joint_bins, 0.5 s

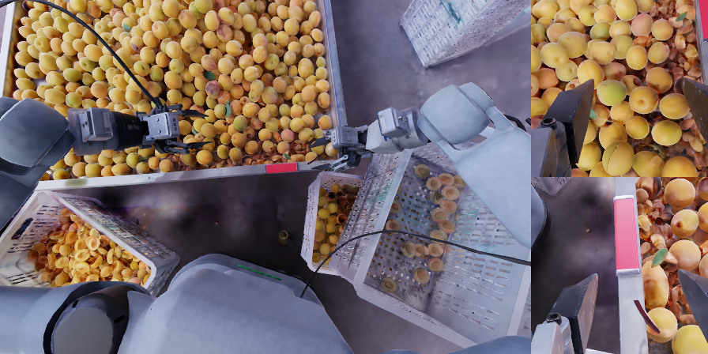R joints -134 -41 99 97 56 -12 -67, 400 -39 532, -23 61 -76, 93 36 1, 55. L joints 154 -15 -135 -130 -56 31 50, 370 218 609, 47 -60 -65, -88 -40 -27, 57. Camera 209 29 1146, 17 5 -98, 29 -96 0

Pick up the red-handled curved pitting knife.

123 124 126 132 126 127 136 137 128 128 128 128 128 128 128 141
